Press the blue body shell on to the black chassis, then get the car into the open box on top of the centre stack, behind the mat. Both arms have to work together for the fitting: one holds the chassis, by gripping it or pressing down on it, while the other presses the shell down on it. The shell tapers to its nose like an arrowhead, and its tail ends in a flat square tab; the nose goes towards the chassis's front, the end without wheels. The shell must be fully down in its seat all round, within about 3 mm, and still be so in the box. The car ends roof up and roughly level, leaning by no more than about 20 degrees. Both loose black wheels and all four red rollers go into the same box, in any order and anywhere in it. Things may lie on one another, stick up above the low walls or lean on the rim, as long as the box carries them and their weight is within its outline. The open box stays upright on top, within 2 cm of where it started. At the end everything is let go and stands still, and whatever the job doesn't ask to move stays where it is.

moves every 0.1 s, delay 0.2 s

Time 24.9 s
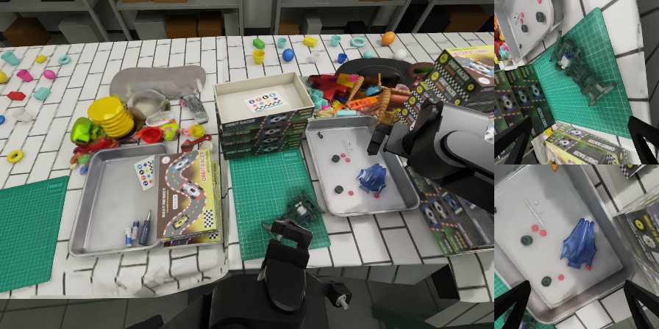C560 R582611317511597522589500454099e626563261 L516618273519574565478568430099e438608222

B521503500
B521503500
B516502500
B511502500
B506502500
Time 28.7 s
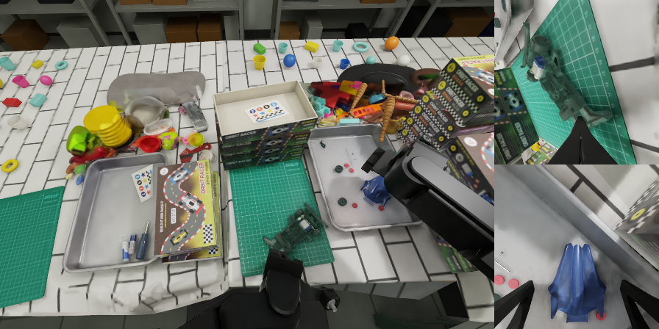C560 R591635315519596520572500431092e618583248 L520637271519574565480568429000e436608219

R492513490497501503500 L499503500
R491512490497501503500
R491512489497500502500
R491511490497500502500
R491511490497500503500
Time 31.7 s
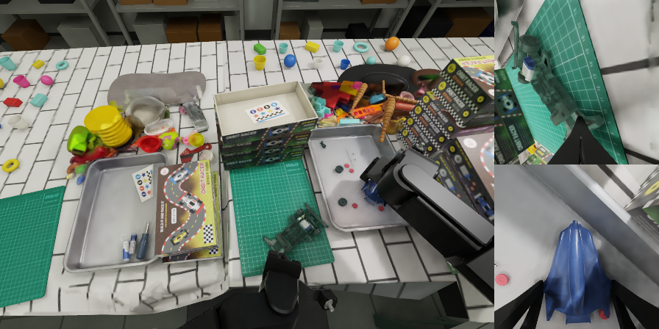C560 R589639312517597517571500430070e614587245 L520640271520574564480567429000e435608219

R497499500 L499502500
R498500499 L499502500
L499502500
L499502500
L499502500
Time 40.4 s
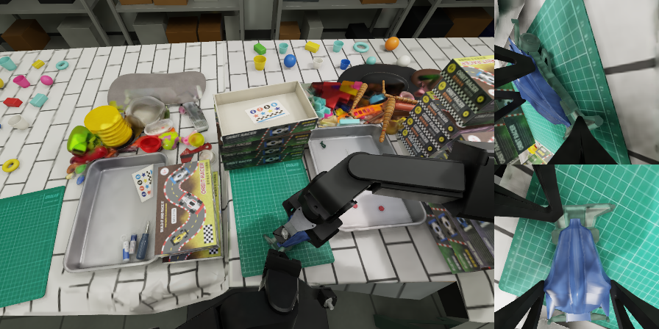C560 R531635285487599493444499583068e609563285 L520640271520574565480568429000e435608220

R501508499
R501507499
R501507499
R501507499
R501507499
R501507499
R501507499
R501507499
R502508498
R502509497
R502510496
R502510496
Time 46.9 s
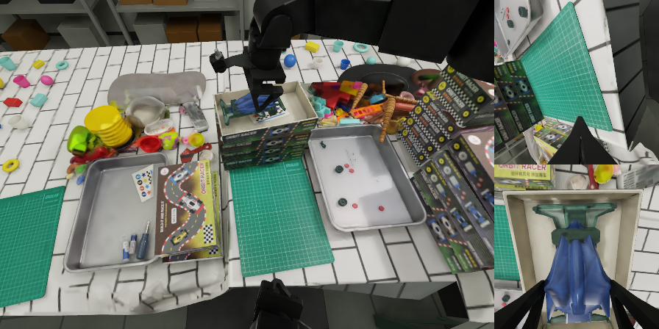C560 R505596349486599498481499598067e574524314 L514623256518575564479567429000e434605204

R501512499
R501509500
R502508500
R501506500500500499523
R501505499500500499523
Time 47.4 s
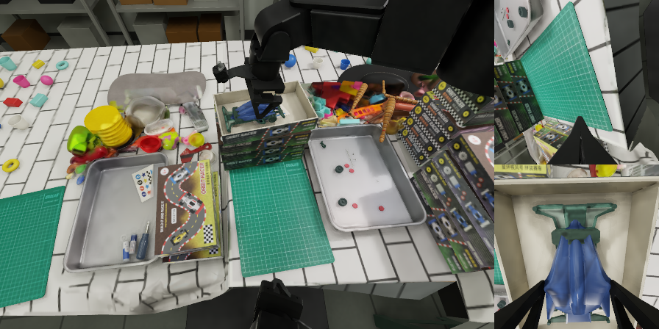C560 R505600349485599498481499598067e573527314 L514623256518575564479567429000e434605204

R501504499499501500518
R501504499
R501504499
R501503499
R501502500
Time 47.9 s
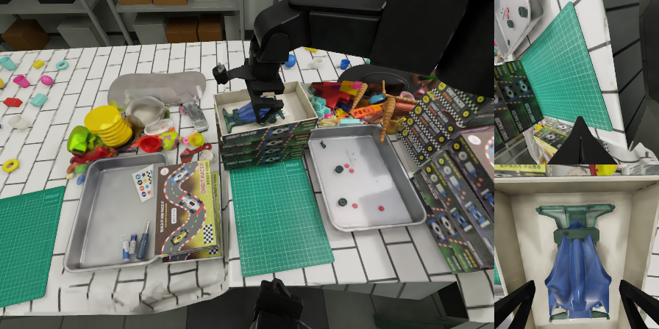C560 R505600349486599498481499598089e573527314 L514623256518575564479567429000e434605204

hold
hold
hold
hold
R500486499
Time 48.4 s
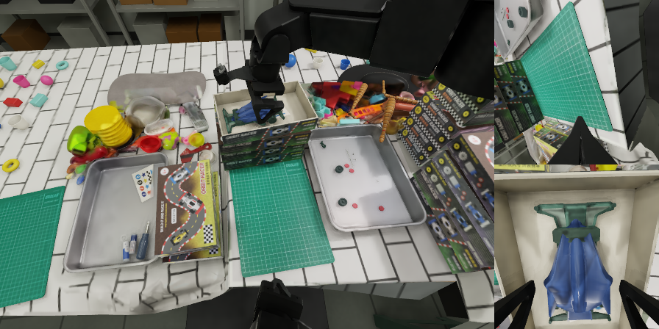C560 R506601349486599498481499598089e574526314 L514623256518575564479567429000e434605204

R500472499
R517465493502497499492
R534462486504495499492
R552476478504495498484
R555489471503495498489
R551494467502493498483
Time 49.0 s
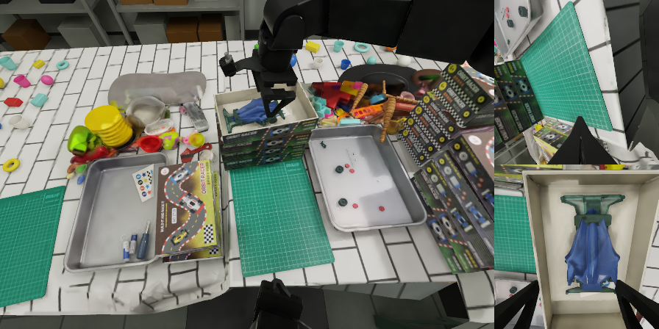C560 R516591343488599497479500598076e585522311 L514623256518575564479567429000e434605204

R551495466502492497490
R552506472503493496488
R552515476502493497494
R545530483500494497500
R541542489500494497500
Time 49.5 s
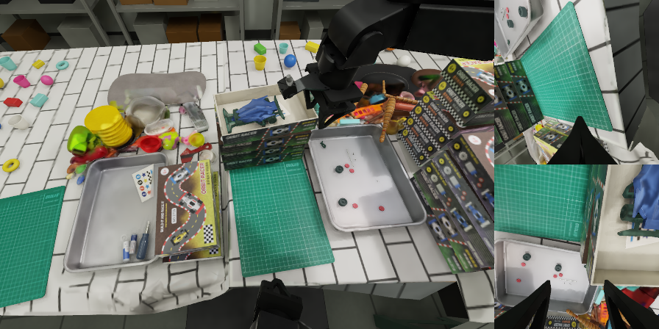C560 R542593331493600500469498595052e607522300 L514623256518575564479567429000e434605205

R537546493500495498500
R539544499501497498500
R537543501500499497500
R530543501500500498500
R516541502
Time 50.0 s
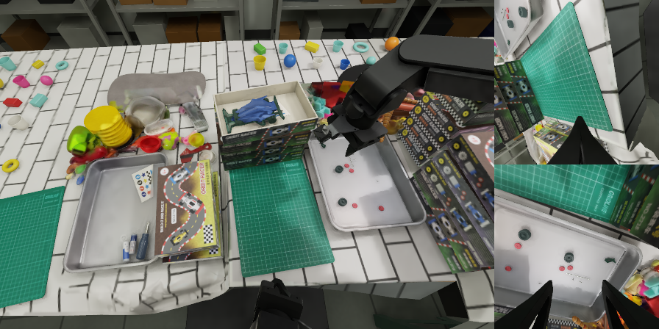C560 R560616327499600500458499591052e615533293 L514623256518575564479567429000e434605204

R507539500
R502529502e494522498
R497519503e493517500
R496508504
R500503505
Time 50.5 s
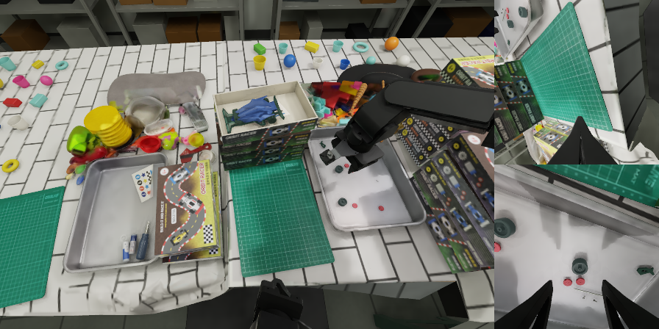C560 R565634326500600499458500591052e615543291 L514623256518575564479567429000e434605204

R500500505
R500500504
R499499503
R499499503
R499499503
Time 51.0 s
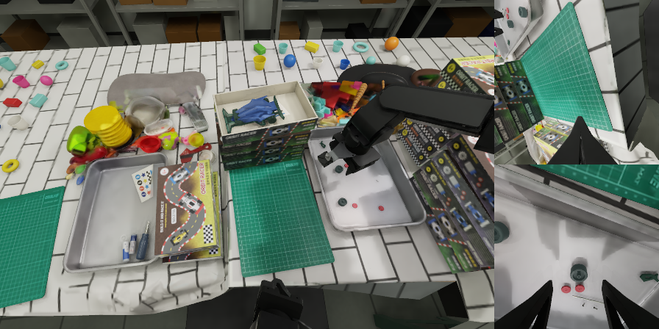C560 R565635327500600500458500591052e614545291 L514623256518575564479567429000e434605204

R499499503
R498499502
hold
hold
hold
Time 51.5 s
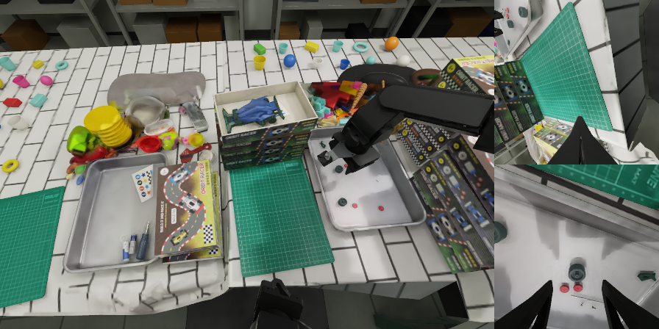C560 R565634327500600500458500591052e614545291 L514623256518575564479567429000e434605204

hold
R501505500
R502510499
R501513498
R501514498
R500510499
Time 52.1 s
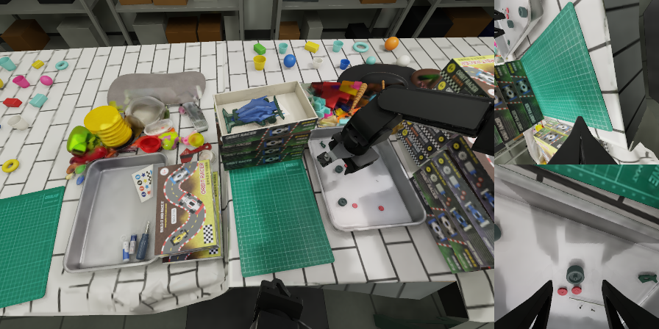C560 R565637328499600501458499591052e613546291 L514623256518575564479567429000e434605204

R501507498
R501504498
R502503498
R501502498
R501502498
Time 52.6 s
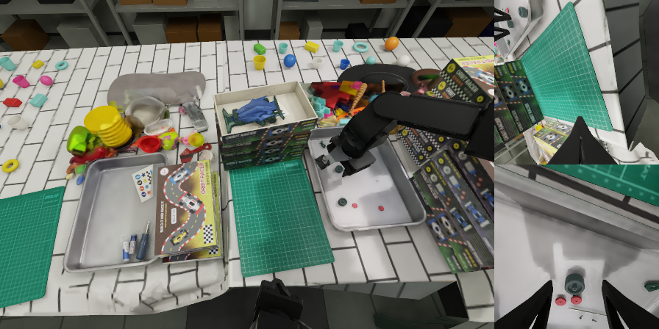C560 R565640328499600501459499591052e612548291 L514623256518575564479567429000e434605204

R501502498
R501502498
R501501499
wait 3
R500500500500500499460
R500500500500500500460
R499500500500500500472
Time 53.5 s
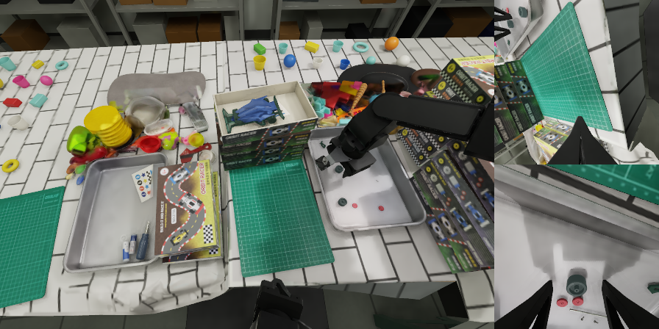C560 R565640328500600501458499591039e612548291 L514623256518575564479567429000e434605204

R501500500500500500492
R500500500500500500492
R500500500500500500492
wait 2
R500486500
R500471501
R491452509502501501490
R487437521506502502490
